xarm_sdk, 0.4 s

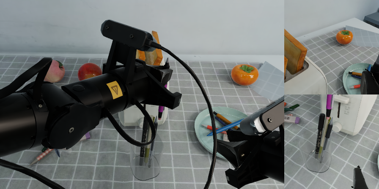R 261 -130 195, 71 44 -55, 53 -84 2, 27. L 356 -20 268, 72 -63 -28, -65 -76 7, 9. Camera 16 29 525, 74 -3 -67, -1 -100 3
right.set_servo_cartesian([260.7, -130.1, 195.5, 177.8, -56.9, 34.1])
right.set_gripper_position(233)
left.set_servo_cartesian([355.9, -20.5, 268.1, 166.7, -73.1, -27.5])
left.set_gripper_position(76)

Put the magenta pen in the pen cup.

right.set_servo_cartesian([260.8, -130.0, 195.5, 178.0, -56.9, 34.0])
right.set_gripper_position(239)
left.set_servo_cartesian([347.0, -18.1, 206.0, 167.7, -72.8, -29.6])
left.set_gripper_position(34)
